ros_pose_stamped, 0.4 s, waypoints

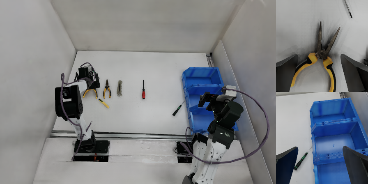R 210 -345 272, 96 -9 -25, -10 -99 -2, 89. L 419 375 27, 60 14 -79, 21 -98 -1, 88. Camera -165 34 972, 50 0 -87, 1 -100 1
right_pose: {position: {x: 0.2103, y: -0.3448, z: 0.2718}, orientation: {x: 0.790, y: -0.048, z: 0.611, w: 0.023}}
right_gripper: {position: 0.0892}
left_pose: {position: {x: 0.4186, y: 0.3747, z: 0.0267}, orientation: {x: -0.941, y: -0.101, z: -0.321, w: 0.037}}
left_gripper: {position: 0.0877}

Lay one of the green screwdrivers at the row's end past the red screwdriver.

right_pose: {position: {x: 0.2105, y: -0.3425, z: 0.2825}, orientation: {x: 0.781, y: -0.038, z: 0.623, w: 0.025}}
left_pose: {position: {x: 0.4815, y: 0.3845, z: 0.0817}, orientation: {x: -0.924, y: -0.174, z: -0.333, w: 0.068}}
left_gripper: {position: 0.0710}
